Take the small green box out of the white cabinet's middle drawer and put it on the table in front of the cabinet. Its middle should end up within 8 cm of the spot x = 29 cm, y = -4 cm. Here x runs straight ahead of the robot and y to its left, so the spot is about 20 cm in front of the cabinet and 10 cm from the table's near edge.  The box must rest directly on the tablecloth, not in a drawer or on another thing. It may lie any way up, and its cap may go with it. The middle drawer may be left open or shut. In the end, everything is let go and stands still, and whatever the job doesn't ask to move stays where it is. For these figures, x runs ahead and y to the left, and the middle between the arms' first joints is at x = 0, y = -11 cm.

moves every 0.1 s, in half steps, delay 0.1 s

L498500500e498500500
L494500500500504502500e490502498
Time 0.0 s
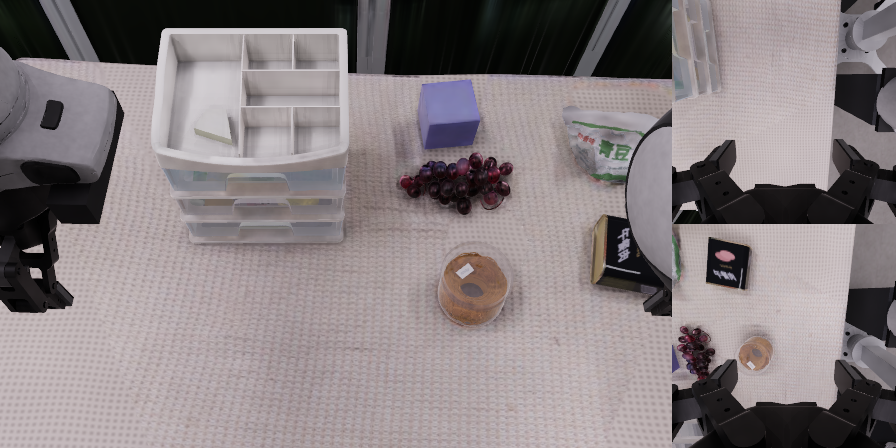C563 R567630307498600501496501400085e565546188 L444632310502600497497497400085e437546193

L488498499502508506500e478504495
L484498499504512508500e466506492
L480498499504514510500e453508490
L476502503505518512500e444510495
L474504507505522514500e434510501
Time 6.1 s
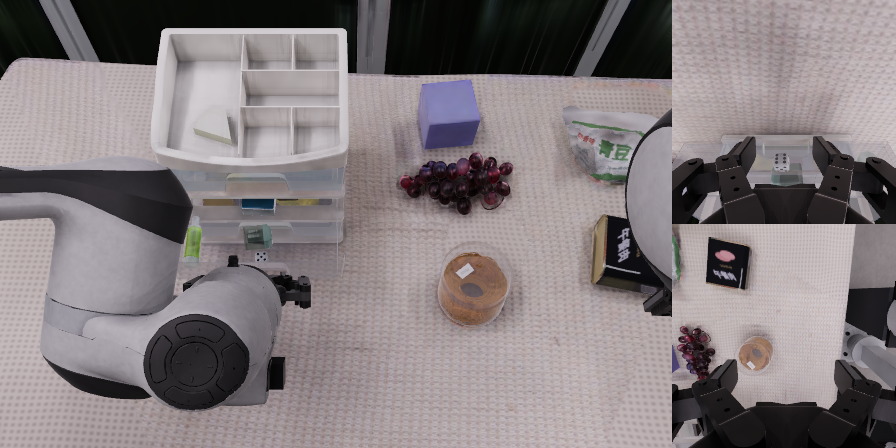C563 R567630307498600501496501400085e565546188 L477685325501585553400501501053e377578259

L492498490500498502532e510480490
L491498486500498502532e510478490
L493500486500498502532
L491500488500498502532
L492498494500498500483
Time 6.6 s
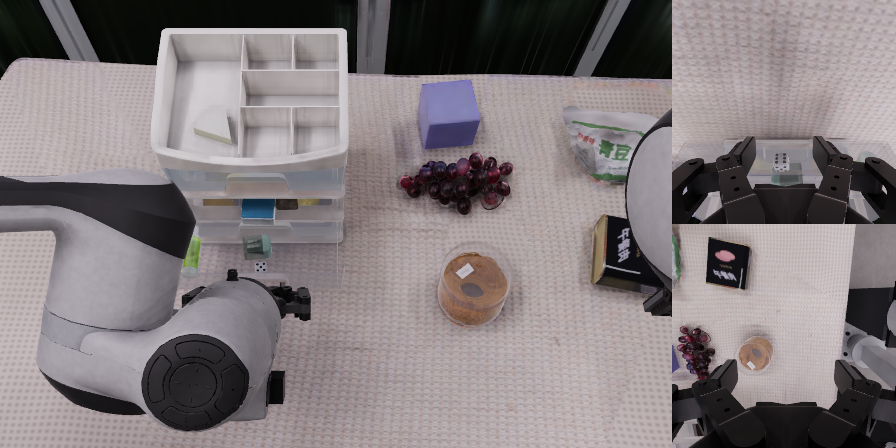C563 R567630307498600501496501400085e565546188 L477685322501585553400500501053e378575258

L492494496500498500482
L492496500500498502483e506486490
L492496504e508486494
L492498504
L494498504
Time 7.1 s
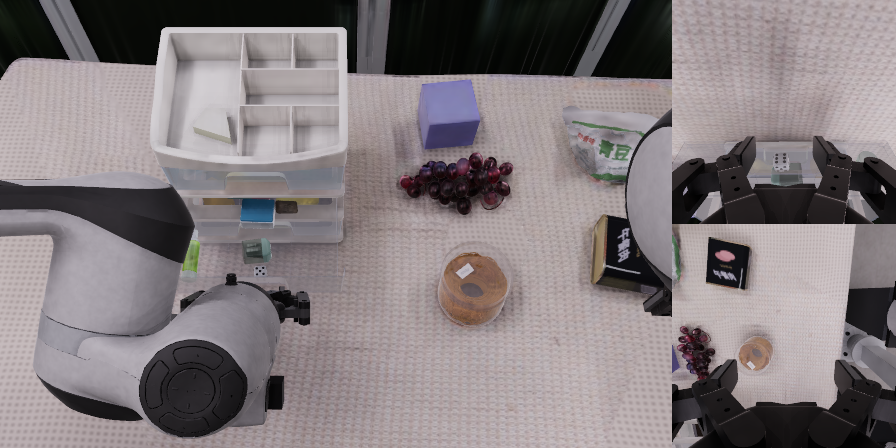C563 R567630307498600501496501400085e565546188 L477685321500585552400500501048e379574257

L500500500500500500493
hold
hold
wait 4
L499498486
L499496472
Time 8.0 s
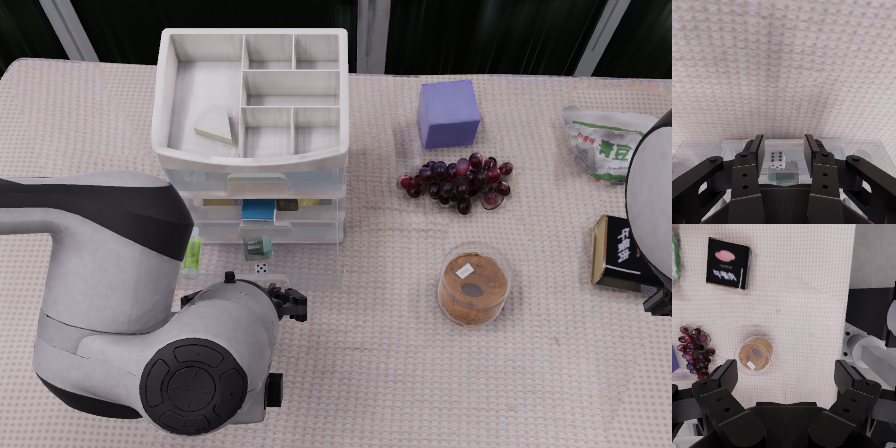C563 R567630307498600501496501400085e565546188 L477685321500585553400500501036e378573255

L496472466492498500510
L493450472486498501510
L494426506478498499507e487492445
L495426526472496499500e491500470
L498446548472498499500
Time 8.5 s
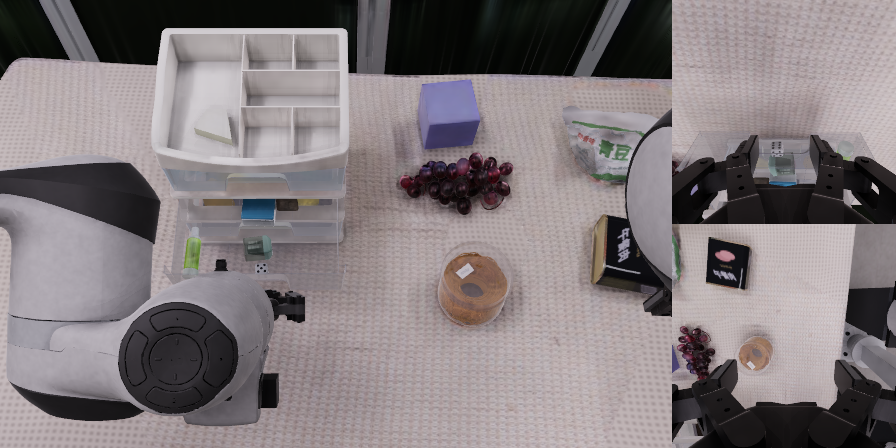C563 R567630307498600501496501400085e565546188 L476672318500592539400501498046e377572248

L504474546478500501500
L502496534484500501500
L499494528488500501500
L497494518494500500500
L497498514494500500500
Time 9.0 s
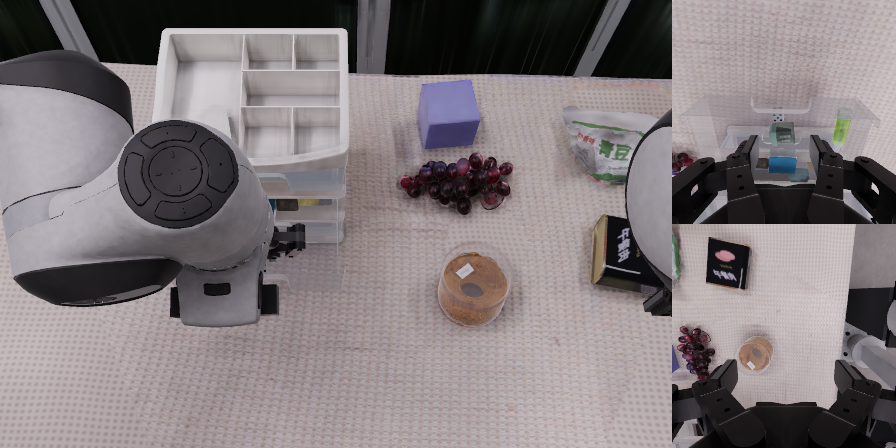C563 R567630307498600501496501400085e565546188 L476667328500596527400500497046e378572253

L499500512494500500500
L497498518494500500500
L499498516494500500500
L498500510494500500500
L497498512494500502500
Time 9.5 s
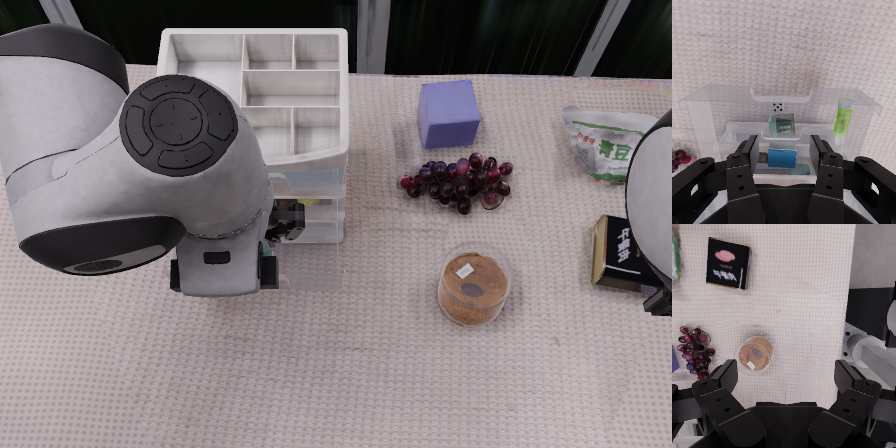C563 R567630307498600501496501400085e565546188 L476667331500597522400501497046e379573256

L497498514494500502500
L498500508
hold
L496504498
L496502498
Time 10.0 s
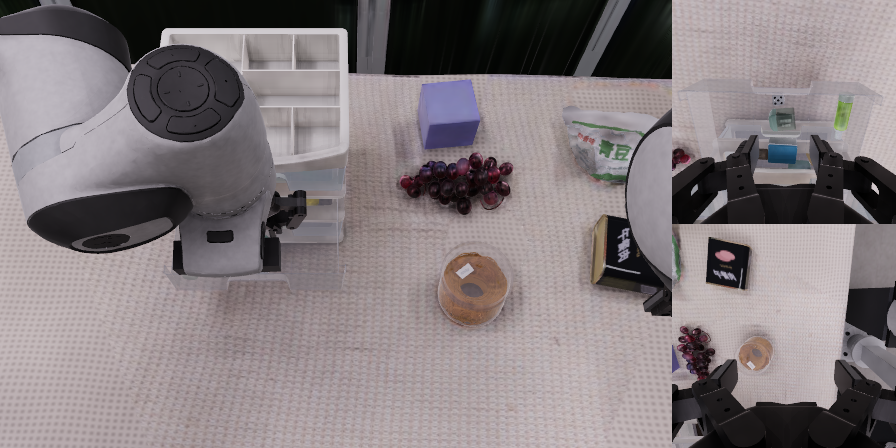C563 R567630307498600501496501400085e565546188 L476666333499598520400500497046e380573258

hold
hold
hold
L500516504500496500500
L500532510500490500500
L505546514500488498500
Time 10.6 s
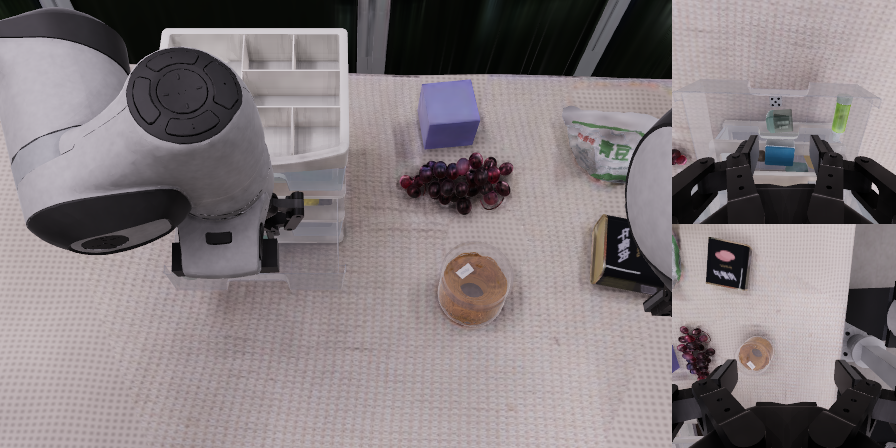C563 R567630307498600501496501400085e565546188 L475669333498598519400499493046e381573260

L509548516500490500500
L505544512
L502542508
L502532504
L500528502
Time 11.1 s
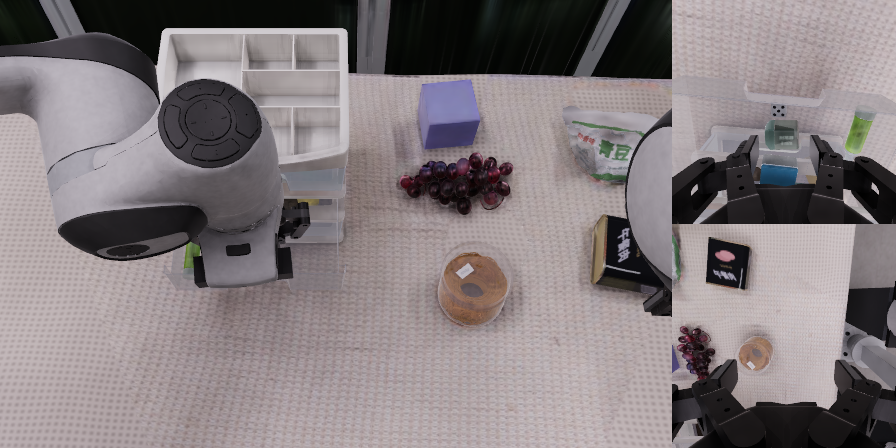C563 R567630307498600501496501400085e565546188 L476679335497598519401499489046e384574266

L502520502
L504514502
L502508504502500498460
L502504504502500498460
L500502502500500500460
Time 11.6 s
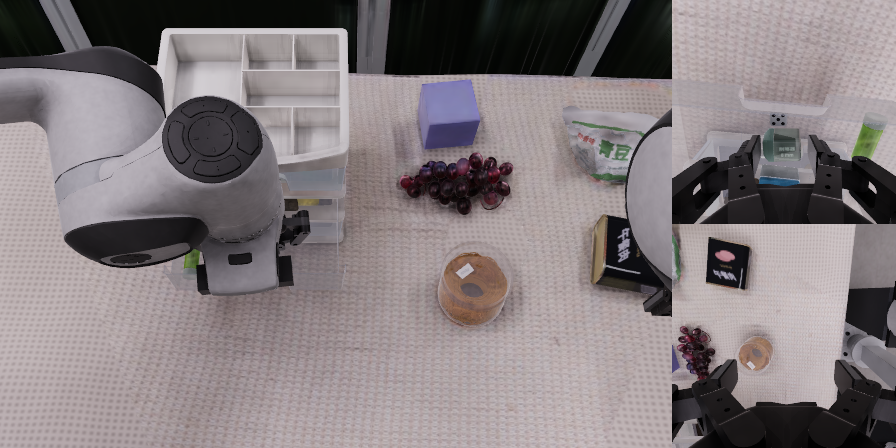C563 R567630307498600501496501400085e565546188 L476683335498598520401500489033e384575267

L500502500500500500467
L500502500500500500469
L500500500500498500469
L500486500500498500469
L500470500
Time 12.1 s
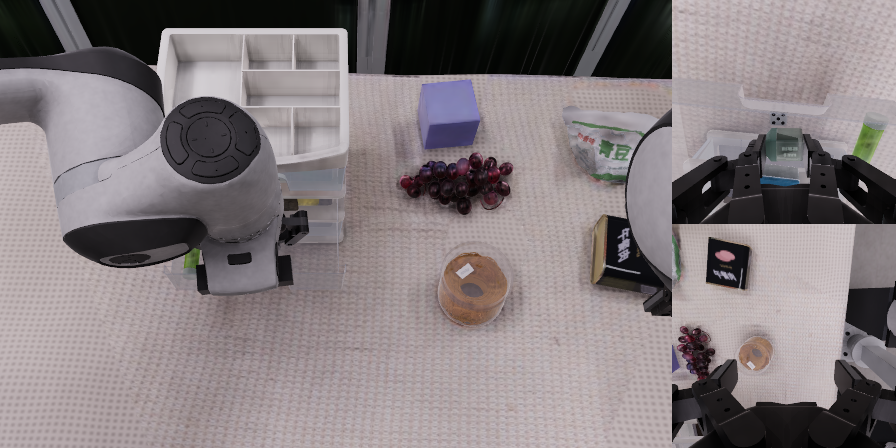C563 R567630307498600501496501400085e565546188 L476683335498598520401500488031e384574266

L500442498
L500428496
L501430488
L503440484
L501468486
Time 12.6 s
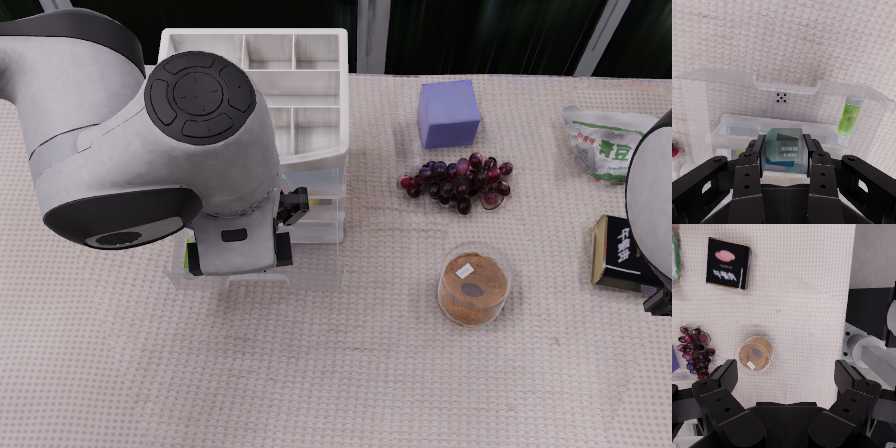C563 R567630307498600501496501400085e565546188 L477667334498598520401500488031e382572261

L500490494
hold
hold
L502498502
hold
